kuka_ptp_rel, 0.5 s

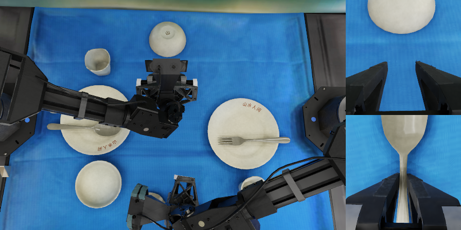R joints 28 35 -5 -7 53 40, -222 -13 24, 3 15 -99, 99 -15 1, 6. L joints -5 35 2 58 73 -125, 128 12 69, 83 0 -56, 1 -100 1, 29. Camera -137 6 678, 24 -2 -97, 1 -100 2

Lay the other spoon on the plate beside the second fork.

R: PTP_REL {A1 0.01, A2 -1.89, A3 -1.56, A4 0.22, A5 3.62, A6 -0.24}
R: GRIP(0.0)
L: GRIP(30.3)
